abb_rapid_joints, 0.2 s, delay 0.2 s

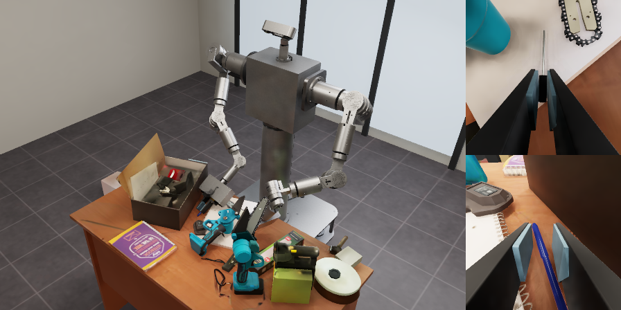R joints 135 -114 -35 34 7 -64 -58, 490 -49 19, 83 -9 -55, -11 -99 0, 21. L joints -128 -79 144 -62 -65 67 77, 463 210 33, -6 -51 -86, -96 26 -9, 8. Camera 1501 1045 1330, -62 -55 -56, -67 75 0
T_ROB_R: MoveAbsJ [135.4,-113.5,-35.3,33.6,7.4,-64.0,-58.1], vmax, fine, tool0;
T_ROB_R: g_MoveTo 21.2;
T_ROB_L: MoveAbsJ [-128.3,-78.6,143.7,-61.9,-65.4,67.3,76.8], vmax, fine, tool0;
T_ROB_L: g_MoveTo 8.2;

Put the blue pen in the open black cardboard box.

T_ROB_R: MoveAbsJ [135.5,-113.7,-35.2,33.6,7.7,-63.8,-58.6], vmax, fine, tool0;
T_ROB_R: g_MoveTo 4.7;
T_ROB_L: g_MoveTo 0.0;
